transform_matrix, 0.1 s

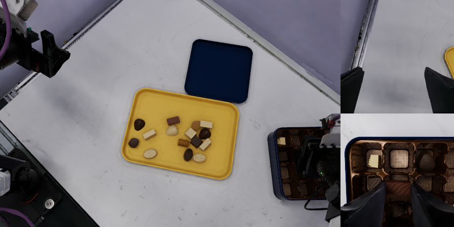R 546 -181 62, 50 48 -72, 68 -73 -2, 34. L 293 421 223, 84 17 -51, 20 -98 0, 86. Camera 247 -6 762, 19 20 -96, 68 -73 -2
right matrix: 0.534 0.683 0.498 0.546 0.484 -0.730 0.483 -0.181 0.693 -0.017 -0.720 0.062; gripper: 0.034
left matrix: 0.503 0.203 0.840 0.293 0.106 -0.979 0.173 0.421 0.858 0.002 -0.514 0.223; gripper: 0.086

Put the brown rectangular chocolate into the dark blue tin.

right matrix: 0.521 0.681 0.514 0.546 0.475 -0.732 0.489 -0.183 0.709 -0.011 -0.705 0.076; gripper: 0.027
left matrix: 0.502 0.202 0.841 0.293 0.104 -0.979 0.173 0.421 0.859 0.001 -0.512 0.223
